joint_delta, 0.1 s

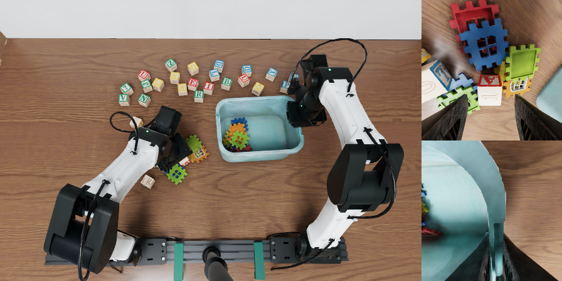R joints 1 112 91 -70 -1 -3, 364 -244 103, -1 1 -100, 6 -100 -1, 13. L joints -22 91 52 -38 9 -55, 278 117 55, 15 -23 -96, 52 -81 28, 53. Camera 20 37 893, 35 -2 -94, -1 -100 2

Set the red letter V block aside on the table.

R500500500500500500493 L488535491532499495500
